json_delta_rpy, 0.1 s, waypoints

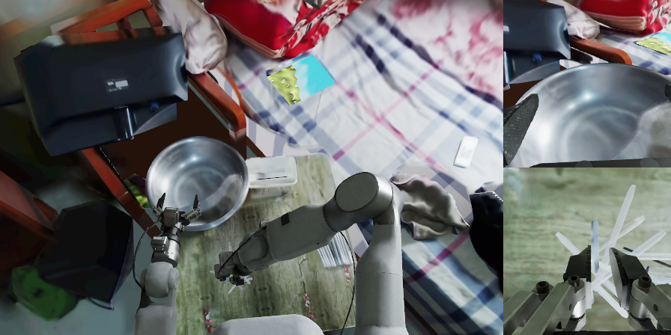R 294 72 68, -2 25 -97, 99 11 1, 19. L 540 215 228, 95 -13 -28, -13 -99 3, 100. Camera 75 16 1336, 44 -3 -90, -6 -100 0

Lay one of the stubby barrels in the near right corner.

{"right": {"position": {"x": -2.7, "y": 1.1, "z": 0.4}, "rotation": {"roll": 0.1, "pitch": 0.4, "yaw": 0.0}}}
